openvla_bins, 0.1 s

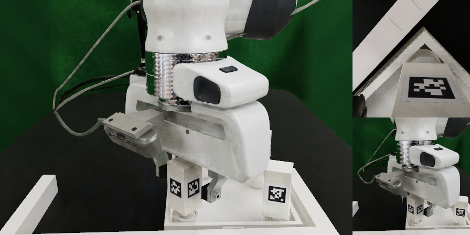R 13 74 429, 1 95 30, -68 -21 70, 65. Camera 283, -3 -95 -31

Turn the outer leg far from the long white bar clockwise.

129 128 128 128 91 116 255
